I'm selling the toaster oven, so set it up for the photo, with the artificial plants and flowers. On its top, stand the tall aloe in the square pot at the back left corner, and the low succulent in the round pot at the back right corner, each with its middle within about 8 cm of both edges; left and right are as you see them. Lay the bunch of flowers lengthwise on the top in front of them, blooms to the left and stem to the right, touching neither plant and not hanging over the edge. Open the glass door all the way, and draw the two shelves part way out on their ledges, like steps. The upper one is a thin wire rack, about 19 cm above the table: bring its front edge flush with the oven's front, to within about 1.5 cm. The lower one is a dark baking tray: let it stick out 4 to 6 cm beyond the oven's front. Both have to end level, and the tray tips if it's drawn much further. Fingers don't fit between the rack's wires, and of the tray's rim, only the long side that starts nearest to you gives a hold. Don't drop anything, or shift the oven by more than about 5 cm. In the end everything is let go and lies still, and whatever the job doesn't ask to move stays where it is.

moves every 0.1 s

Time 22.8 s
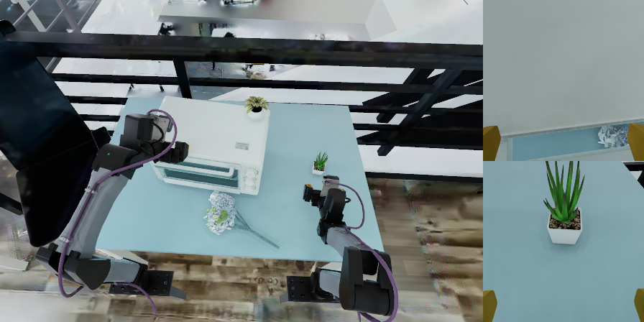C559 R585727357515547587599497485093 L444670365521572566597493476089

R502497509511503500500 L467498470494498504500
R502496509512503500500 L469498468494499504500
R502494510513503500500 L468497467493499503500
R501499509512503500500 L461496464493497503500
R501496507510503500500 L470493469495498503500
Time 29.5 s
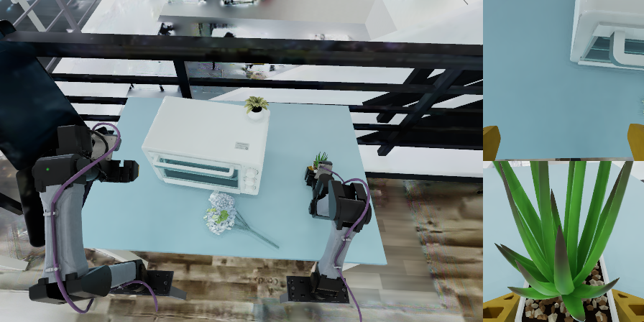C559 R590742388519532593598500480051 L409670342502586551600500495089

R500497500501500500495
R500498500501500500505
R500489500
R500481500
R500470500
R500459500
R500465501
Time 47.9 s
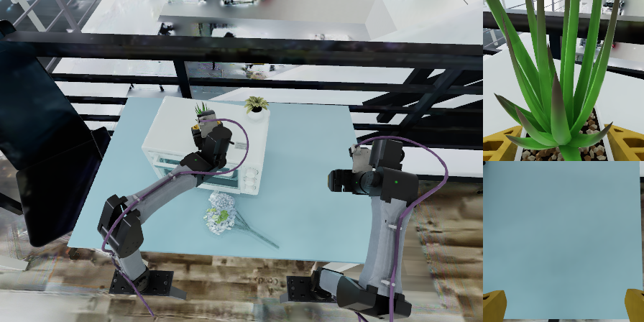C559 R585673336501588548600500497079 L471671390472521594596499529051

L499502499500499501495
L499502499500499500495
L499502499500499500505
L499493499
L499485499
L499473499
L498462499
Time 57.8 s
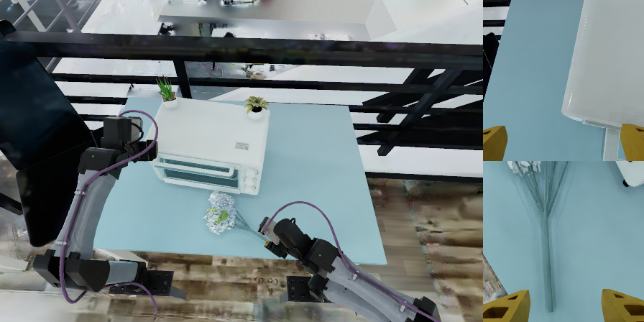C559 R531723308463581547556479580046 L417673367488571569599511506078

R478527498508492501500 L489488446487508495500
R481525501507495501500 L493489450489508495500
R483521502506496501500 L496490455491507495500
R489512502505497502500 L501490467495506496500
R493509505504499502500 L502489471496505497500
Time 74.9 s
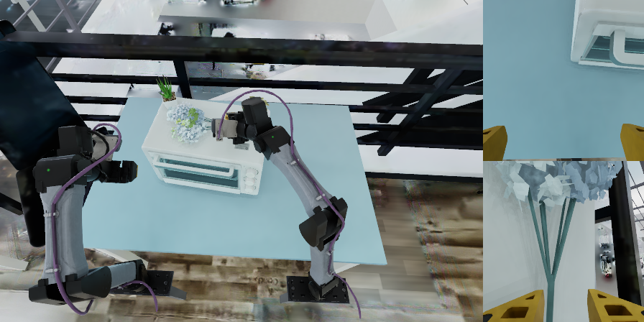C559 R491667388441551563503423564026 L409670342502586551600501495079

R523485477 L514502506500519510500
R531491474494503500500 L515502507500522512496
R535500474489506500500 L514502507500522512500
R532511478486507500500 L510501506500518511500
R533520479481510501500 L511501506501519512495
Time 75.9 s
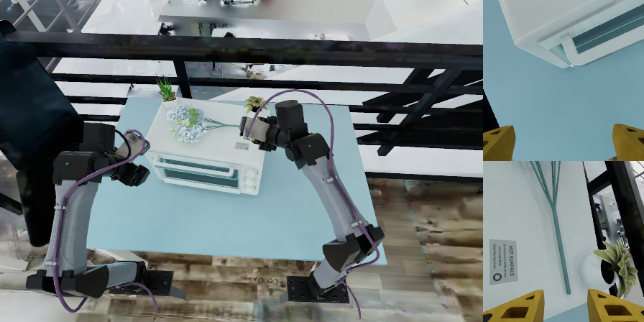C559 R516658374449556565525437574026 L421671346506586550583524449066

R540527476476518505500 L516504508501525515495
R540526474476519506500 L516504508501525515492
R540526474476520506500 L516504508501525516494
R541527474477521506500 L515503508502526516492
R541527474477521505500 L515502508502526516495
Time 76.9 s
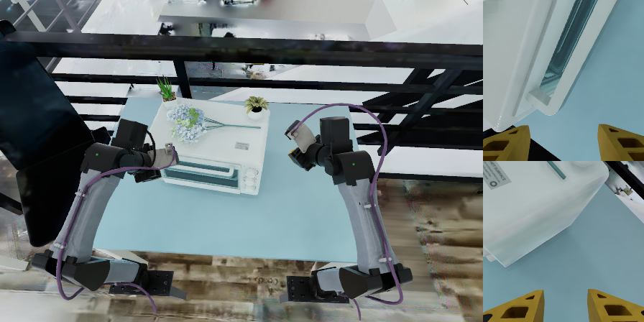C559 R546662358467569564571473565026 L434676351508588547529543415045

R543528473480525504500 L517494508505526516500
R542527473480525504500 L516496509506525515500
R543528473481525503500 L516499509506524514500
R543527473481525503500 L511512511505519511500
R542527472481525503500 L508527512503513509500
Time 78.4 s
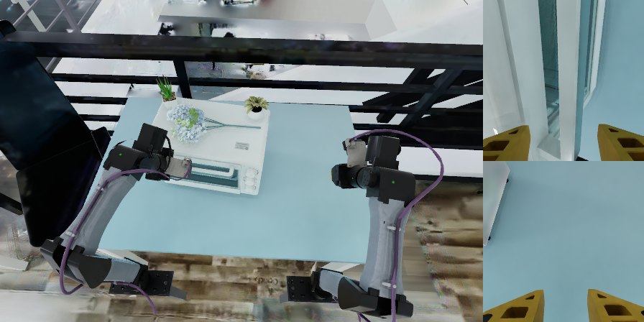C559 R580668340496583556600500506026 L442684356508587548487549414045

R512518485489508499500 L499496499
R513518485489508499500 L499496499
R513518486489508499500 L499496499
R512518486489507499500 L499497499
R509518487489505499500 L499497499
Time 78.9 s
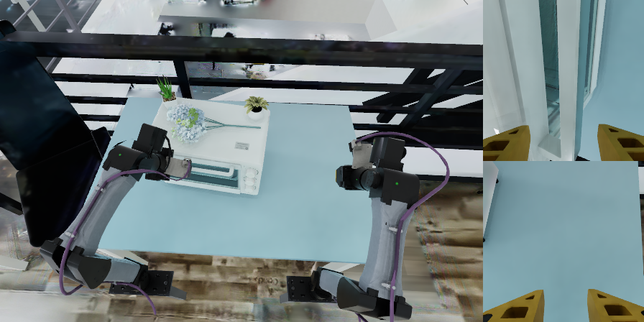C559 R584668339500583555600501499026 L442684355508587549487549414045

R506517488490504499500 L500498499
R505517489490503499500
R505517490490503499500
R505517490490502498500
R504517490491502498500
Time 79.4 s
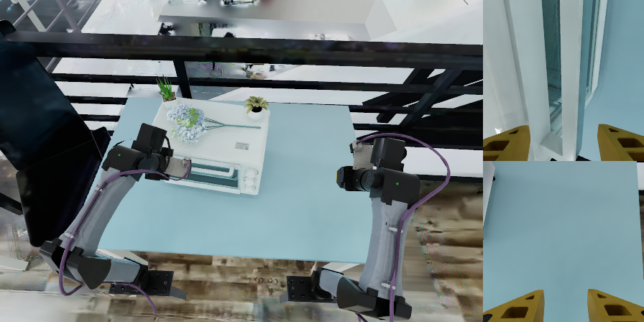C559 R584669338501585553600501497026 L442683355508587549487550414045

R504515492492502499500
R502510494494501499500
R501504497497500500500
R501502500
R500501502
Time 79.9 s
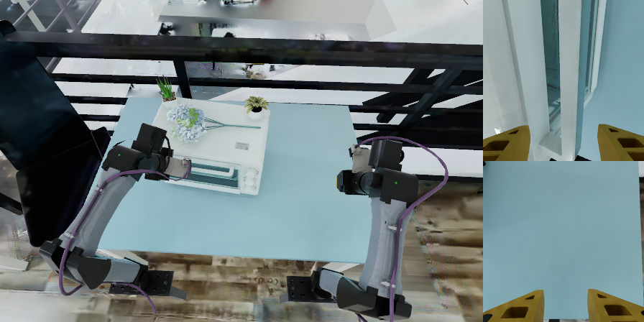C559 R585672335502588548600500496026 L442683355508587549487550414045

R500501502
R500501503
R500501502
R500500502
R499500502
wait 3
L500505501
L500510502
L500515503
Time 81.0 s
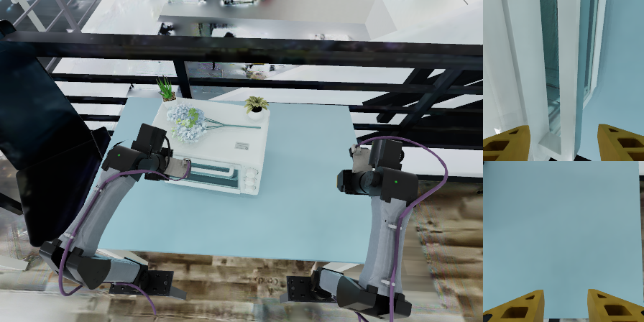C559 R585673335502588547600500495026 L442684355508587549487549414045

L500521505
L501524507
L501523510
L501520510
L501517510503500499500
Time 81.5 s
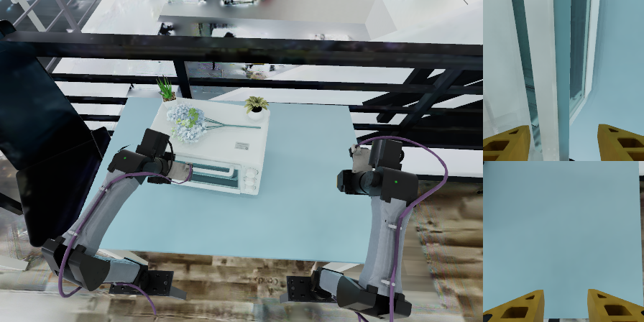C559 R585673335502588547600500496026 L442690355507588547487548413045

L501512508
L501508507
L500505504503500499500
L499507502
L498509496504500500500
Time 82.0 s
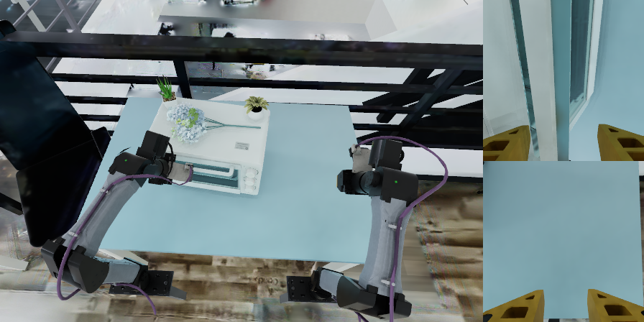C559 R585673335502588547600500496026 L442691355508587549487550414045

L498511493505500500500
L498512489506500500500
L499512488506500499500
L497516481506500499500
L497519475507499499500
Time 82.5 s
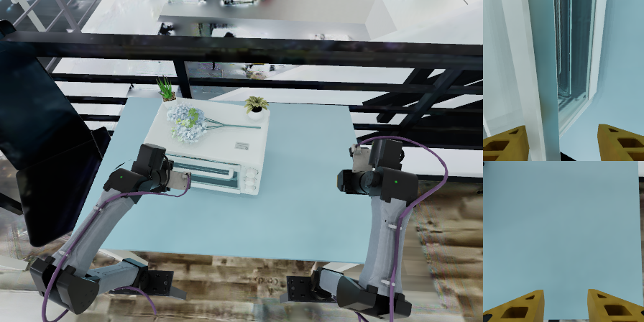C559 R585673336502588548600500496026 L441692351509580559487560421045

L496523470508499499500
L496526468509499499500
L495528470510499498500
L496530471510498498500
L496532474510498498500
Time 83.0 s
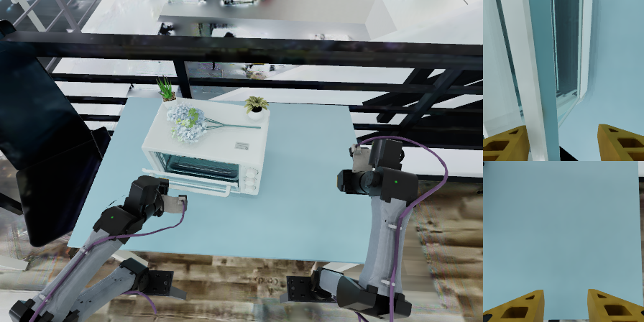C559 R585673336502588548600500496026 L439698337512568572488573433045

L497531478510498498500
L497527485506498498500
L498525489505498498500
L498523492504497498500
L498525492503497499500
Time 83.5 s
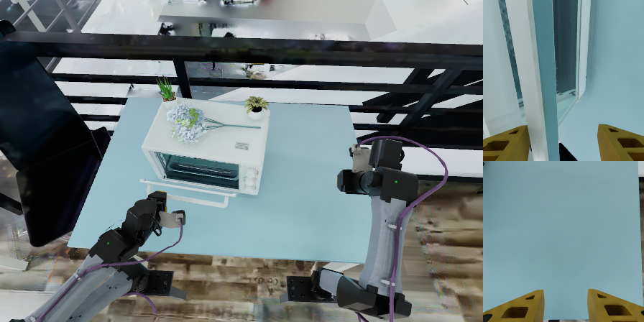C559 R585673336502588548600500496026 L438703331514557581491582444045

L498527492501498500500
L498524493501498500500
L498524494
L498524494500498500500
L498524494
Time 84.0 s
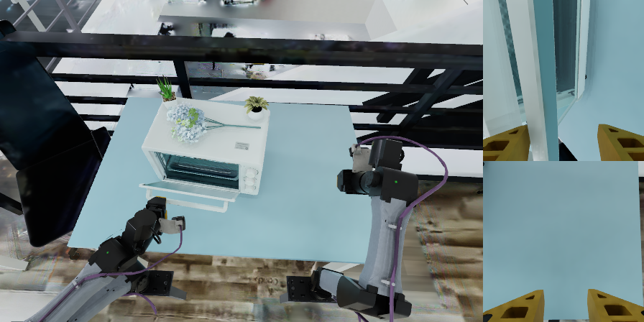C559 R585673336502588548600500496026 L438706328514551585492586449045

L498525494499498500500
L498523496
L499521498497498501500
L499520499496499501500
L499519499496499501500
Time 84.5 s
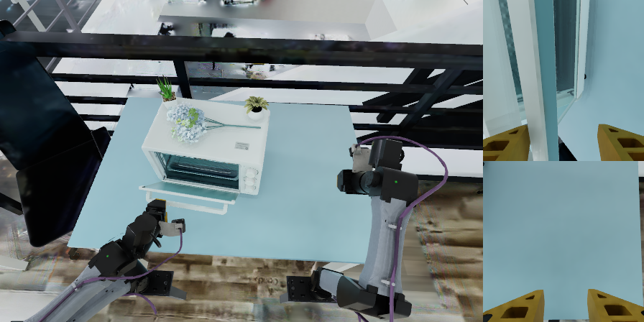C559 R585673336502588548600500496026 L438707327514549586493587451045

L499519499496499501500
L499519499496499501500
L499518499496499501500
L499514498496499501500
L499509498497500501500
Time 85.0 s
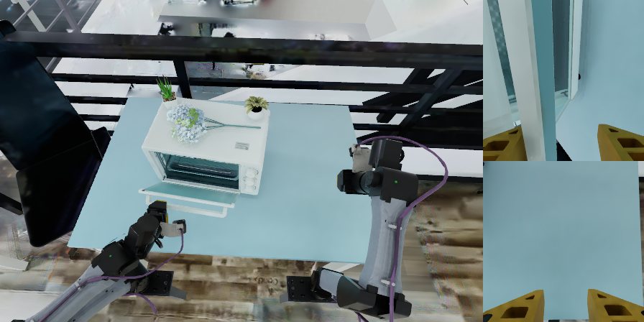C559 R585673336502588548600500496026 L438710327513550585494586450045

L500506499
L500505499
L500504499
L500502499
hold
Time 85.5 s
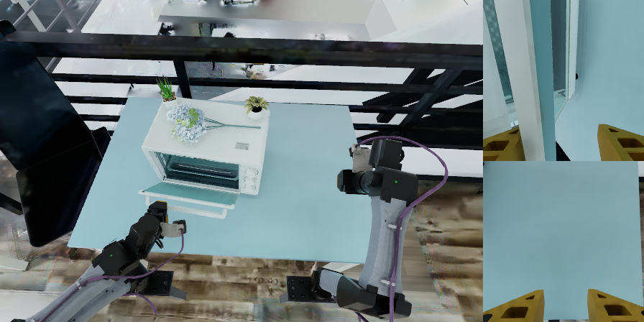C559 R585673336502588548600500496026 L438711327513551585493586449045

hold
L499498495
L499495490
L497489482
L496480475
L497463484501497498500
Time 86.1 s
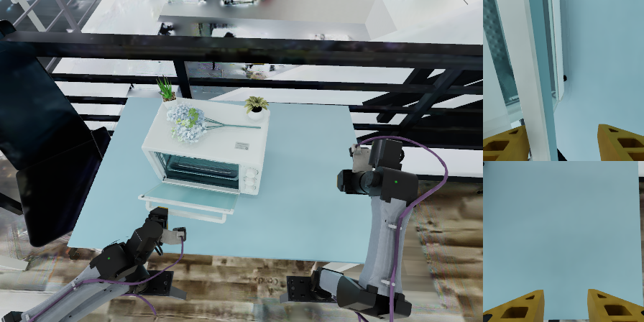C559 R585673336502588548600500496026 L438713322514556582488583445045

L495451495501494497500
L494444516501491497500
L498443529502492497500
L502442537501495497500
L509441539501501496500
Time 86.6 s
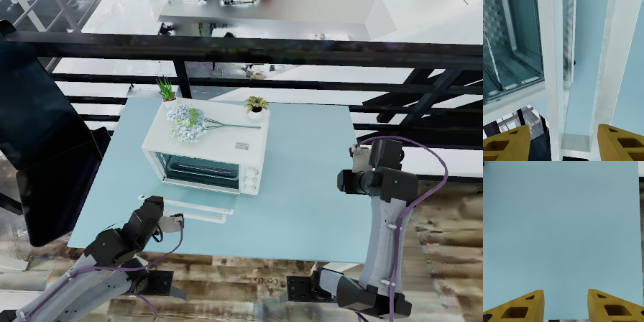C559 R585673336502588548600500496026 L436699327504564577491577437045

L513446542503505495500
L513453543504506496500
L513461536506507496500
L514468539508508495500
L513474542509507494500
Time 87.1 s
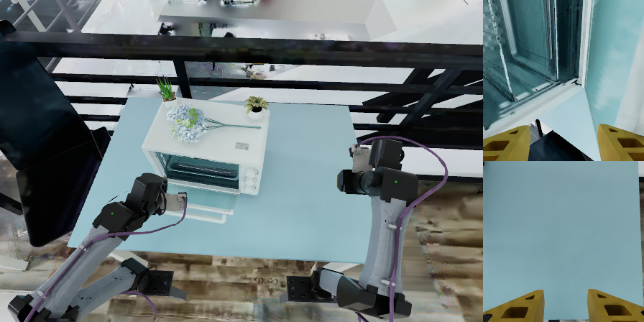C559 R585673336502588548600500496026 L438695339504572570490570429045

L510478527511506494500
L509483510512505495500
L507486495512505495500
L503492488511503496500
L502503482508503497500
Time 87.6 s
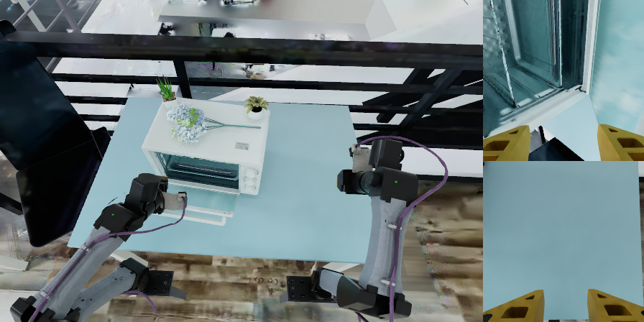C559 R585673336502588548600500496026 L438696340508569572490572432044

L501512478505502498500
L499518477504500498500
L499520478503499498500
L498511487504498498500
L497514489503497498500
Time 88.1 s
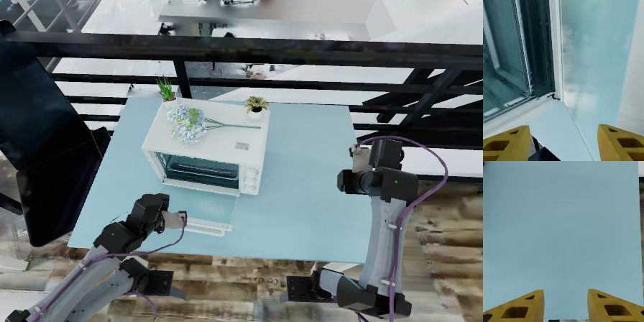C559 R585673336502588548600500496026 L439708329512570570487571431044

L496518489503497498500
L496515491503497499500
L497516493504497499500
L498514496505497498500
L498514497505498498500
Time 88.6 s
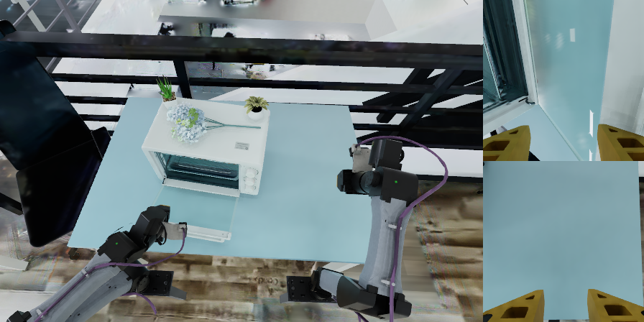C559 R585673336502588548600500496026 L437721322510574566486567427044

L499511500506498497500
L501506504508497497500
L503504506508498497500
L503497508508498497500
L503494509509498496500
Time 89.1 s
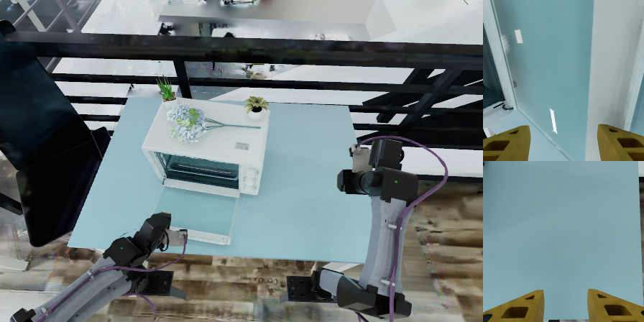C559 R585673336502588548600500496026 L436730320509576565486565426044

L503493509509498496500
L503495509509498496500
L504494509508498496500
L503494509508498496500
L503497508507498497500
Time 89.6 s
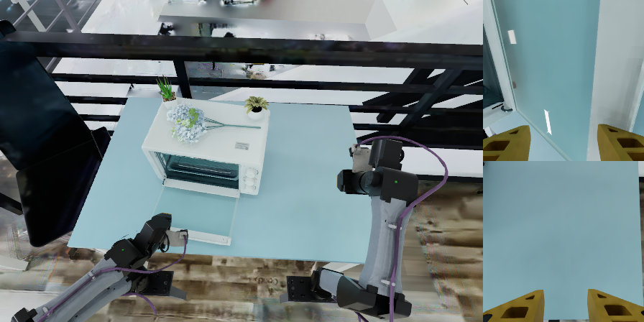C559 R585673336502588548600500496026 L436731320510574567488568427044

L502500506506499497500
L501501505505499498500
L501501503504499499500
L500501502
L500502501
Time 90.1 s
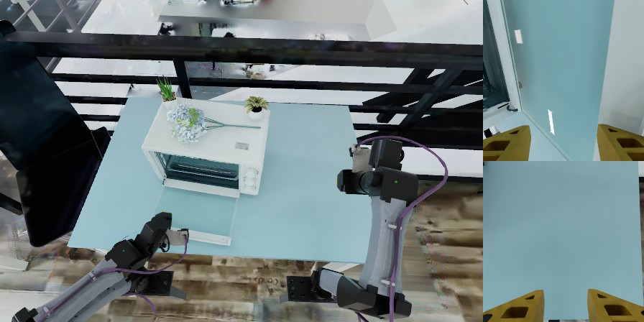C559 R585673336502588548600500496026 L437731322511571570489570430044

L500502501
L500502501
L500502501
hold
L499502500
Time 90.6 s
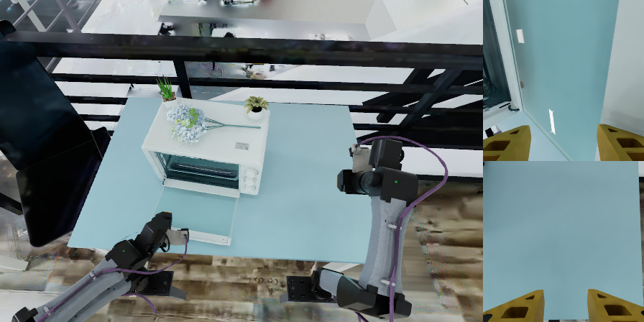C559 R585673336502588548600500496026 L437731322511570570489571431044

L499502500
L499502499
L499502500
L499502500
L499502499
L500494501
L501486502
L510477514503500499500
L519468526506500498500
L528466538509500497500
L534463548514500494500
L534460550517500492500
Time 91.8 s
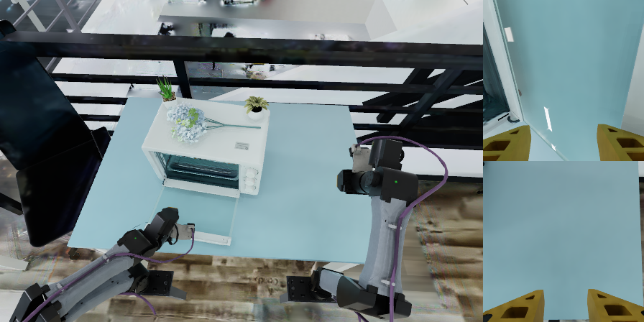C559 R585673336502588548600500496026 L441732327507575565485566426044

L536456553519500492500
L537452555519500492500
L530453546518500492500
L530451548519499492500
L531453550519499493500
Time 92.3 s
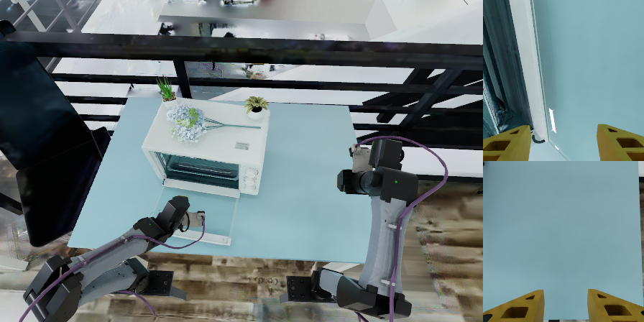C559 R585673336502588548600500496026 L450729338508572569487569429044

L533456554519499494500
L532456552520500493500
L529456547520500493500
L522456538518500493500
L518461535517499494500
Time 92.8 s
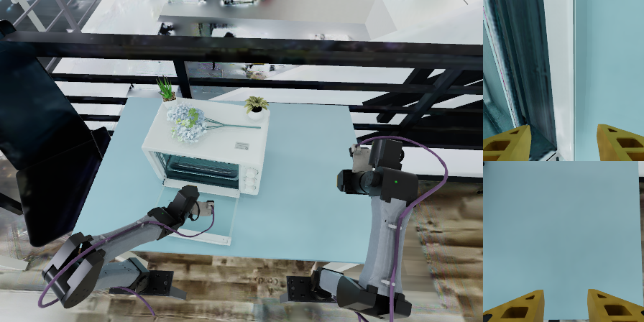C559 R585673336502588548600500496026 L457727347509568572487573433044

L515466534515499494500
L513470534514499495500
L513469533514499495500
L512467533514499494500
L512467533514499494500
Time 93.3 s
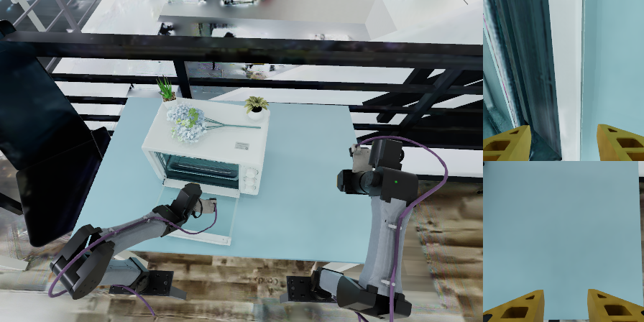C559 R585673336502588548600500496026 L459729351509567574486574434044

L512468532514499494500
L512469532513500494500
L511468529513500494500
L511466527513500493500
L512465525513500493500
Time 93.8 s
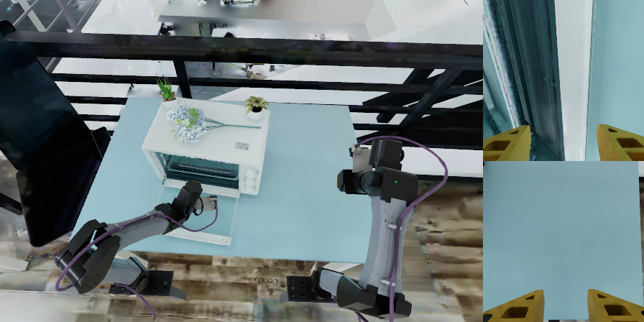C559 R585673336502588548600500496026 L459730354509566575487575435044

L512466524512500493500
L511467523512500494500
L511467522511500494500
L510471519510500495500
L506480513507500496500
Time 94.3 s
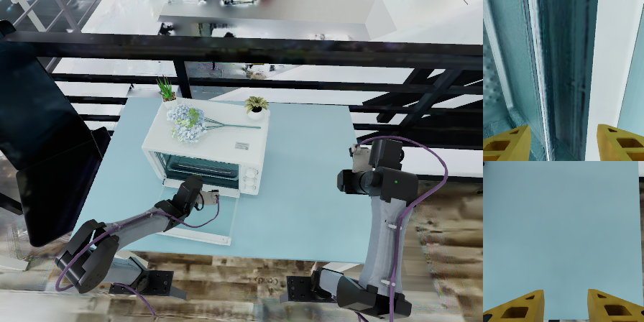C559 R585673336502588548600500496026 L461724358511560579490580440044

L503490507504500498500
L500496503
L501498501
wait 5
L500504504
L501507508
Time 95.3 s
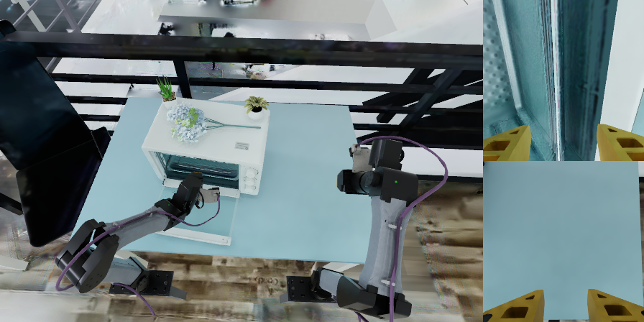C559 R585673336502588548600500496026 L462722360512557581491582443044

L502510513
L503510516
L504509518
L504508518
L505509518
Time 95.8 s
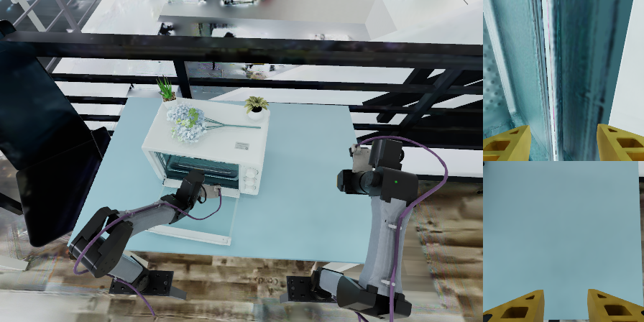C559 R585673336502588548600500496026 L462726367510558581491581443044

L505510517
L505509515
L505506512
L504503507
L504501504
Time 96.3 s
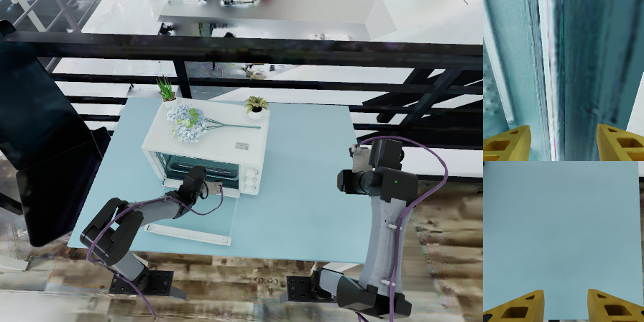C559 R585673336502588548600500496026 L463729372510558581491582443044

L502501501
L502502500
L501503500500502500494
L501503500500502500494
L501503499500501500488
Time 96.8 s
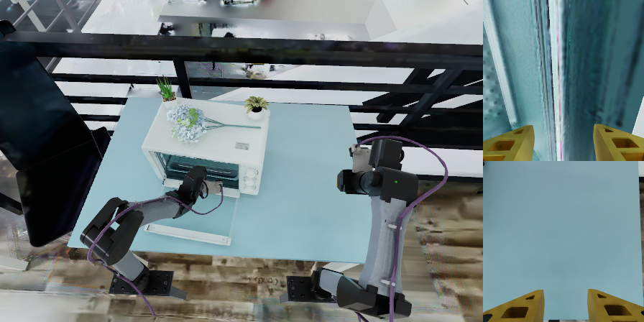C559 R585673336502588548600500496026 L464729372512557582491582444039

L500504499499501500488
L500504498499500500488
L499502498499500500488
L499500499500500500488
L499500499500500500488
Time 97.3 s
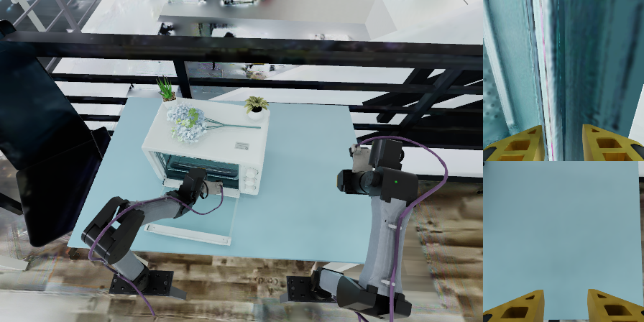C559 R585673336502588548600500496026 L464730372512557581491582443022

L499500499500500500494
L499500499500500500494
L498500495500499500494
L498500491500500500504
L497500484
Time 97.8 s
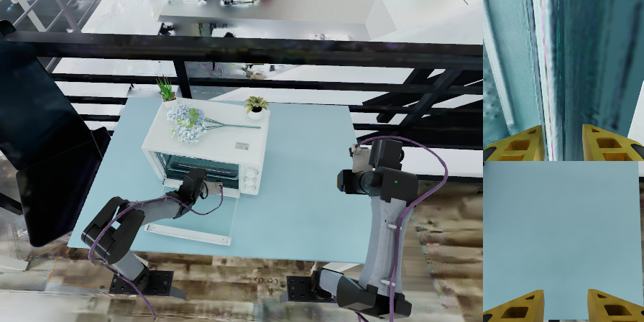C559 R585673336502588548600500496026 L464730372513557581491582444022

L497500478
L496500474
L497500473
L497500473
L496500474
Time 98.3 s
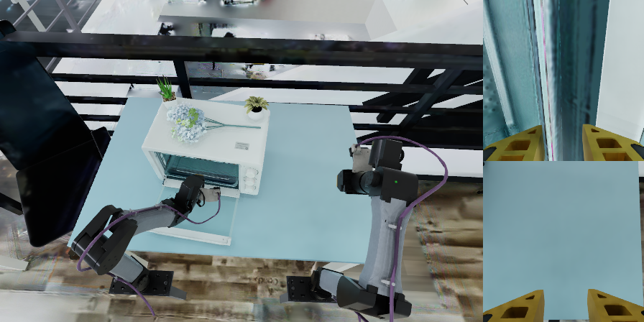C559 R585673336502588548600500496026 L462730364514557581491582444022

L497500480
L497500482
L497500483
L497499483
L497499483
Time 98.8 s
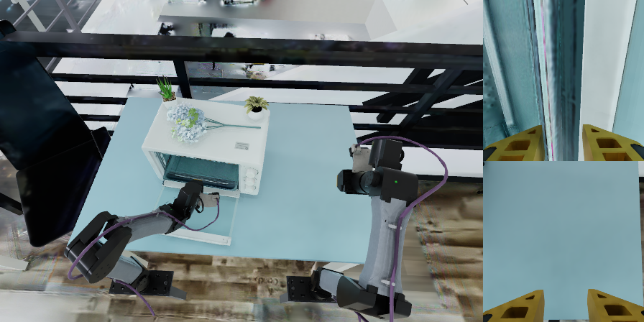C559 R585673336502588548600500496026 L462730359514557581491582444022

L497499487
L497500487
L497500487
L497499486
L497499488
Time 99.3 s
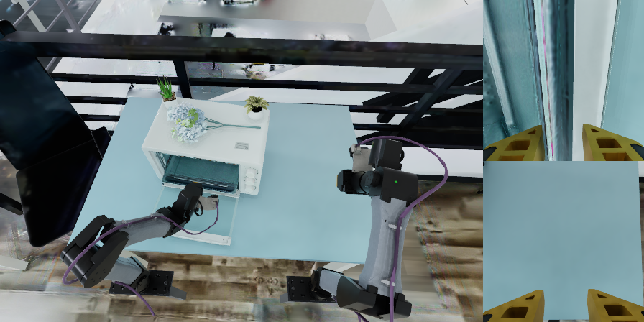C559 R585673336502588548600500496026 L461730357514557581491582444022

L498499491
L498499493
L498499494
L498499494
L498499493
L498499495
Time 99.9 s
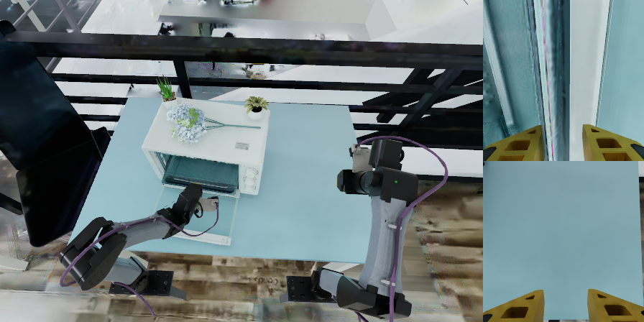C559 R585673336502588548600500496026 L461730355514557581491582444022

L498499497
hold
hold
hold
hold
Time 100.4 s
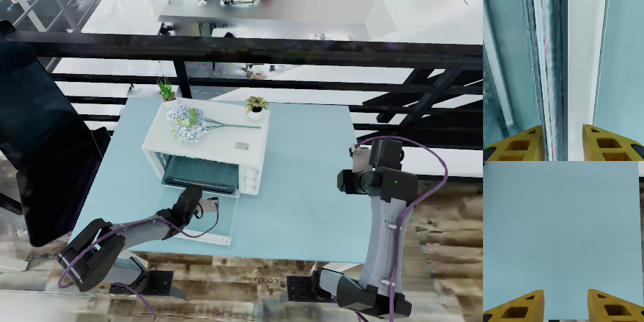C559 R585673336502588548600500496026 L461730354513557581491582443022

L499500501500499500522
L499500501500499500522
L500500501500499500514
hold
hold
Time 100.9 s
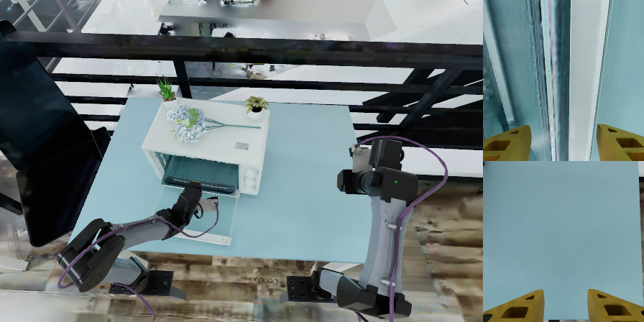C559 R585673336502588548600500496026 L460729354512557581492582444043

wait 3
L501496493
L500492487
L497485478
L494482472
L491482470502499501500
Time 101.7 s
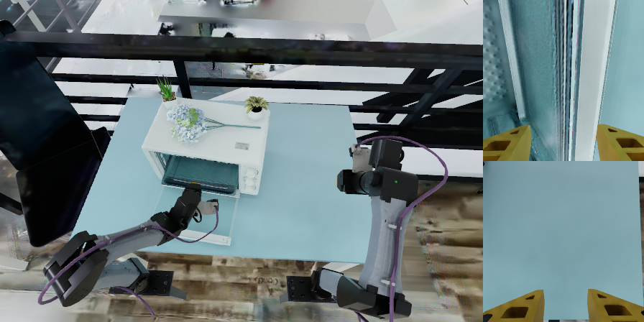C559 R585673336502588548600500496026 L462722349516554583493584446043

L489484470504498502500
L489489484509498502500
L491490498514497502500
L492489510518496501500
L497479515522498499500
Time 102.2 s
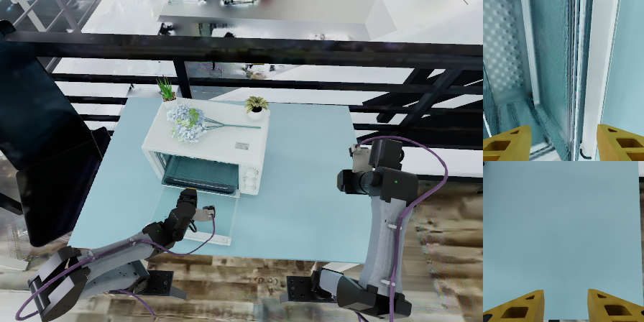C559 R585673336502588548600500496026 L460718343515545588494589455043

L501470517525499498495
L502465516526499497495
L501464514526499497500
L500464511525499496500
L499465512524499496500
